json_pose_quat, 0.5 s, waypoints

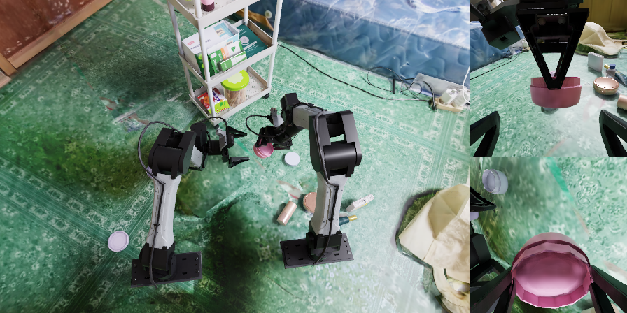R 392 -139 184, 11 48 -87, 2 -88 -48, 71. L 401 -60 181, -2 -100 -9, -99 3 -12, 98. Camera -114 14 1070, 47 -3 -88, -11 -99 -2
{"right": {"position": [0.392, -0.139, 0.184], "rotation": [0.247, -0.968, 0.006, -0.055], "gripper": 0.071}, "left": {"position": [0.401, -0.060, 0.181], "rotation": [0.450, 0.486, -0.557, 0.500], "gripper": 0.098}}

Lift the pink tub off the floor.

{"right": {"position": [0.395, -0.138, 0.188], "rotation": [0.249, -0.967, 0.002, -0.059], "gripper": 0.030}, "left": {"position": [0.400, -0.064, 0.178], "rotation": [0.450, 0.493, -0.554, 0.497]}}
